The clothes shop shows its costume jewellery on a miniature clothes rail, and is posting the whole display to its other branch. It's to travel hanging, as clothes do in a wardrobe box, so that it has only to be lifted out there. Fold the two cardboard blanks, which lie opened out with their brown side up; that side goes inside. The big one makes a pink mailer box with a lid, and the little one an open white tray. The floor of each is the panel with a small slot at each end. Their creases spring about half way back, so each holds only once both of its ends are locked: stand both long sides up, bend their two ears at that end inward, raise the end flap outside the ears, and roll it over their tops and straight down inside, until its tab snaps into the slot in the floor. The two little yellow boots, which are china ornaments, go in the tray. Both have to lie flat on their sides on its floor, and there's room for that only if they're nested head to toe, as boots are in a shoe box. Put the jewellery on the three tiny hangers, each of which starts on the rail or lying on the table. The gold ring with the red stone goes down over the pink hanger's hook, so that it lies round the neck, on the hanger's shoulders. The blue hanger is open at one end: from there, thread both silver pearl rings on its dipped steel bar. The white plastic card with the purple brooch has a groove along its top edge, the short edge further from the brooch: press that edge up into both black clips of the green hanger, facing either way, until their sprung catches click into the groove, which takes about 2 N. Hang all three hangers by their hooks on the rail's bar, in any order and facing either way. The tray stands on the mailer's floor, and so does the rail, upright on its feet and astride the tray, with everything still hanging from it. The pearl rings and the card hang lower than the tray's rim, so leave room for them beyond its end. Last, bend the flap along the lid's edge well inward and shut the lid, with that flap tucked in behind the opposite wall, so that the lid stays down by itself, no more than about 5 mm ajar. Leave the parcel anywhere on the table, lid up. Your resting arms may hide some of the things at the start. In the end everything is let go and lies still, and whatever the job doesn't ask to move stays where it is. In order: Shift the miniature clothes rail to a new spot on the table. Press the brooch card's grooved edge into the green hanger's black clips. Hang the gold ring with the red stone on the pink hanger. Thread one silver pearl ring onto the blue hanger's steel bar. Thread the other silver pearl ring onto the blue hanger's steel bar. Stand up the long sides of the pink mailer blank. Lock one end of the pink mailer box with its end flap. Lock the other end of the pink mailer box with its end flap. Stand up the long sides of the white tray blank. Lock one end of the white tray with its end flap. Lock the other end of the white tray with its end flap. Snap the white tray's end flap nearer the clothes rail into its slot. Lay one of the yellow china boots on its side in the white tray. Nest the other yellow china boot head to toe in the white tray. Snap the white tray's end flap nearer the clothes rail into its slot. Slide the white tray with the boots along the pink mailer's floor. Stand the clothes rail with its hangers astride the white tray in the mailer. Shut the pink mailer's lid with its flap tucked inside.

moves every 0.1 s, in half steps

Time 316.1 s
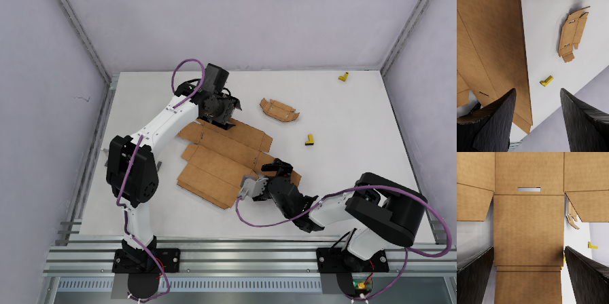C560 R528727362463540584526418551078 L499701398525585546541447574049

R503506499 L498498496
R501506498 L499496497
R501506498 L499496497
R501504498 L498494499
R499504497 L498496499
R499504497 L498496499
R499504497 L498496499
R501504498 L498496499
R501504498 L498496499
R501504498 L498496499
R499504497 L499516497496500502500
R499504497 L499534495491500504500
R499504497 L499552495487500506500
L498572492483500509500
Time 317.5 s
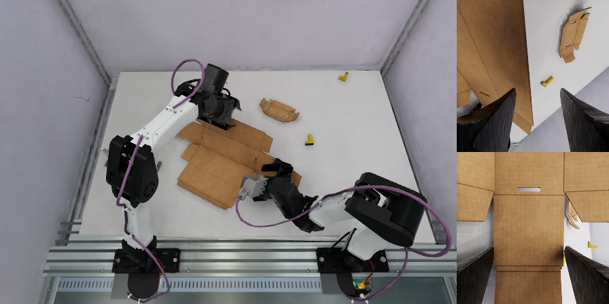C560 R528727362463540584526418550078 L499701398524585546541448575049

L498570492483500509500
L498566492483500509500
R501504503488500505490 L499562495486502508500
R503506506478500510490 L500560496486502508500
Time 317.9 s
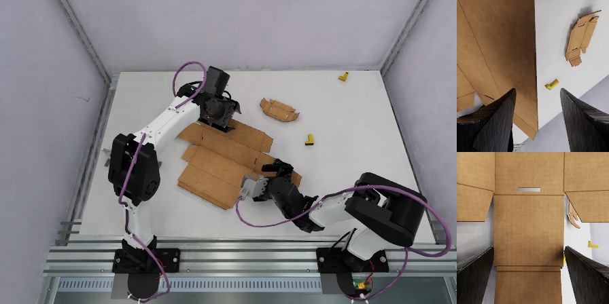C560 R528728362463541583526418552078 L498705397523587544542451576049

R502506508468498516490 L499566497486500508495
R500502512464500523490 L499572497483500509495
R497504512460500525490 L499564497486500508500
R494504510459500527490 L499552497487500506500
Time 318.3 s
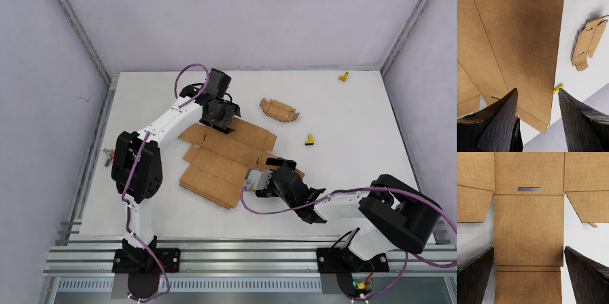C560 R530729364461551576531429563078 L498709397522589541543454578045

R492504509458500529490 L497552494486500508492
R492506507456498528490 L496556491483500509492
R491506504455498529490 L495564488480500511486
R492506502455498529490 L495566488479500513491
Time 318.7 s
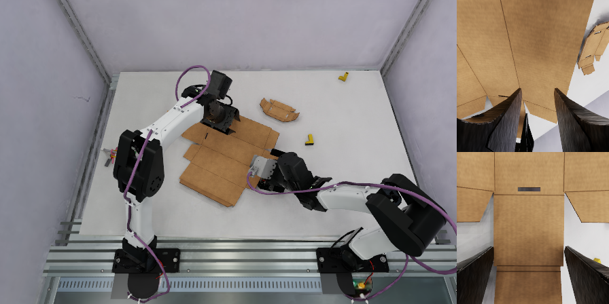C560 R531731366456560566538446575078 L498713396520591537544458579033

R491506499455498529490 L496552491482500510494
R491506499455498529490 L499534497489500507500
R488508500456498528490 L497532494486500508491
R486508501459498527490 L495538493483500509491
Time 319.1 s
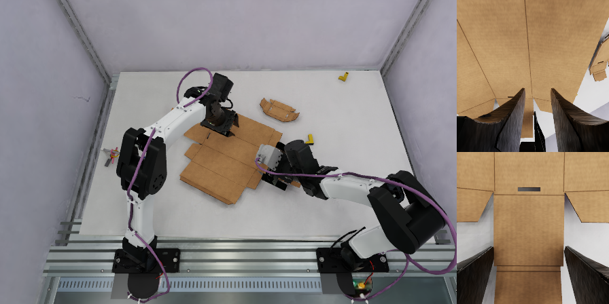C560 R533733367450567555544465583078 L497716395517593533545463581025

R483504497468498523490 L496542491482500510493
R483504497472498521490 L494548487480500511490
R484502495476498518490 L494546487480500511490
R484504495476498518490 L495542488482500510493
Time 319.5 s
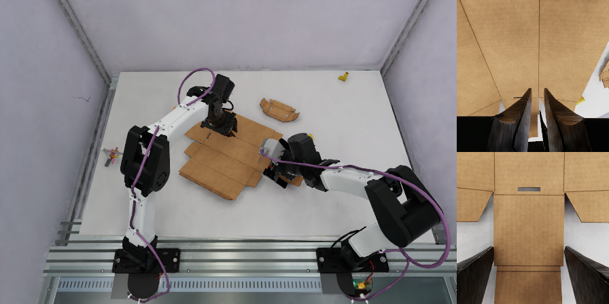C560 R532734368445569548547478586078 L497720394514595527546469583013

R486504496476498518490 L494540490482500510500
R486502496479498516490 L494536490483500509500
R486504496473496519490 L495532493486500508500
R488508497467496520490 L497528494490500506500
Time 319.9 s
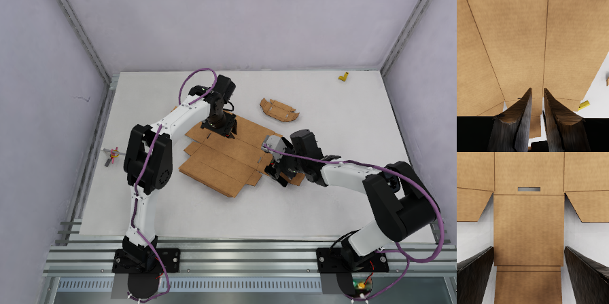C560 R532735368441570542548488587078 L496722393512597523547474584013

R488506497471498518490 L499524495493500505500
R489502496480498514490 L499522497493500505500
R490498494488498509490 L499524497493500505500
R490498494492498507490 L499522497493500505500
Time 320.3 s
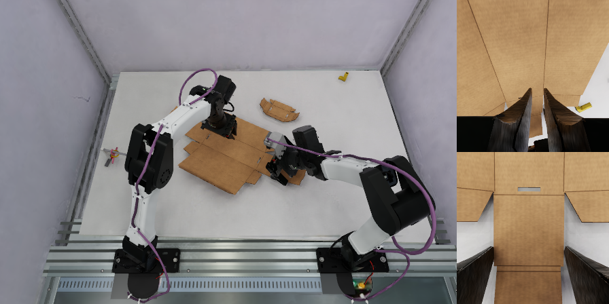C560 R532736368438570536548496588078 L496723393511597521547476585013

R491498495492498507490 L499516497495500504500
R490498497492498507490 L499506497
R492498498493498505490
R494496499 L501494503
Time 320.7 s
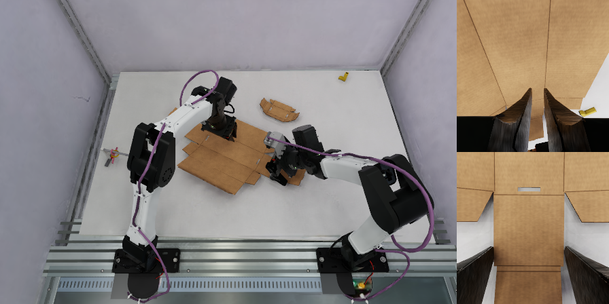C560 R531736367437570534547500588078 L496725392510598519547479585013

R496494500 L501494503
R497494501
R497496501
R499496502
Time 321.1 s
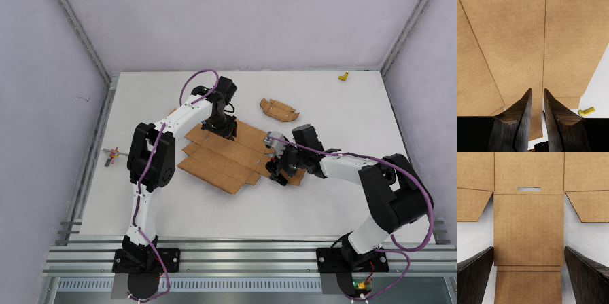C560 R531736367436570533547501588078 L496725393510598520547478585013

R499496502
R498496503
R498496503
R498496503
R498496503
R498496503
R499496502 L502498501501500498495
R499496502 L503498502501500498495
R499496502 L504498505500500500489
R500496504 L506498506500500500493
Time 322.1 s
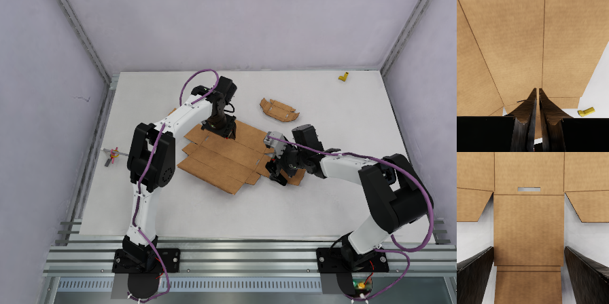C560 R531736367436570532547502588078 L496725393509598520547478585002

R501496503 L506498506
R499496502 L503506502
R499498502 L500518500
R499498502 L500526500
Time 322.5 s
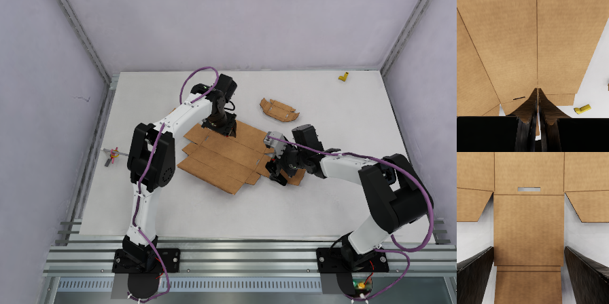C560 R531736367436570532547502588078 L496723394510597521547477585000

R501496503 L502524501
R499498502 L502520501
R499498502 L502516501
L502514501
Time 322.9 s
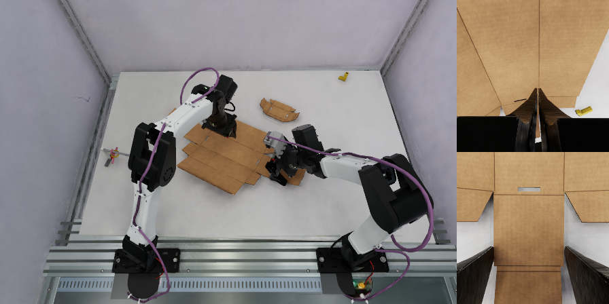C560 R531736367436570532547502588078 L496724394510597520547478585000

L502514501
L502512501
L501510503
L501506503
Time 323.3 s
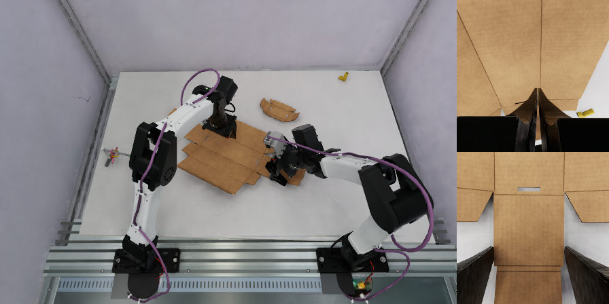C560 R531736367436570532547502588078 L496726394509598519547479586000

hold
hold
hold
hold
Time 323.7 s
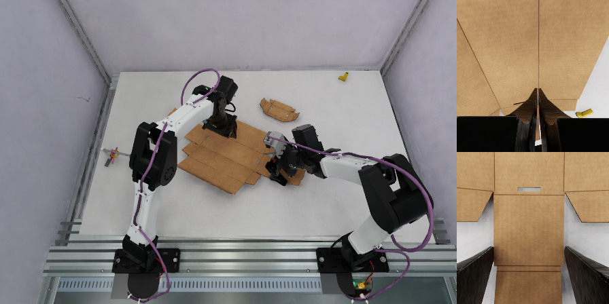C560 R531736367436570532547502588078 L496726394509598520547478585000

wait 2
L499462497498502499520
L499422497498502499520
R500492500516502493490 L499384497498502499537
R498484499530502485490 L500364493498502499522
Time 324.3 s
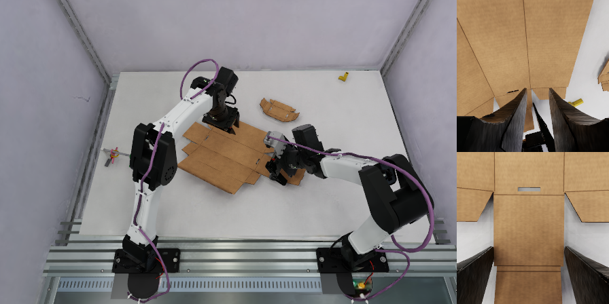C560 R531735367437569534547499588078 L498714397512596524546474585031

R499480497543502479490 L495388485505502496526
R500482496547502474490 L491422476508502493512
R506488501550504469490 L492462482528500484508
R511492504551506468490 L501460498551500472500
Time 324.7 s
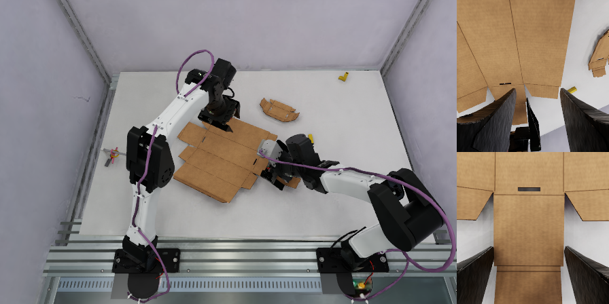C560 R528732364442566547544477587078 L496709394513596526546471584049

R512492507554508467490 L512446516553500469500
R515490506554508467490 L524426542549500471500
R517488507556510468490 L528430551538500478500
R514486508557510466490 L520458530521500487500
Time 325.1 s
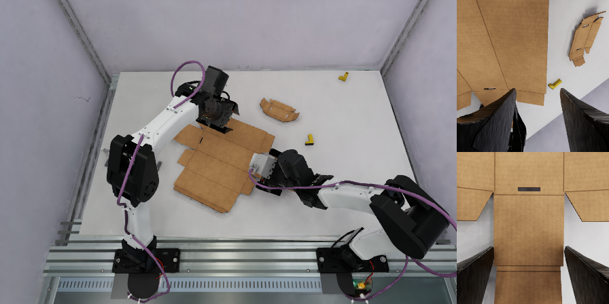C560 R527731362449561561539453579078 L497704396522588543542452577049

R514484508559510467490 L511472513511500493500
R515484506559510467490 L506476506507500495500
R518488506557512466490 L502480504506500497500
R519490507557512466490 L502480501505500496500
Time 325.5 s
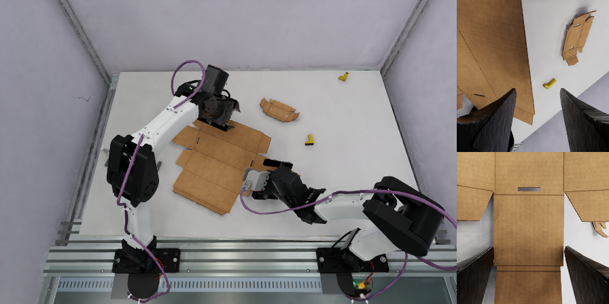C560 R525729361454549574531431565078 L498703398523586545541449576049

R522492510544514472490 L500484500
R525492512530512480490 L499488497
R527492513520514486490 L499496497
R526498511512512488490 L499502497
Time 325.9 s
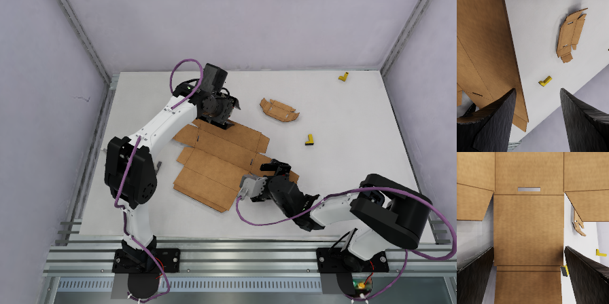C560 R525727362458541581527421555078 L498700398524585547540447574049

R524504507508510491490 L499506497
R521508503506508490490 L502506497
R520510502503508490490 L502506497
R513510501502506492490 L501506498
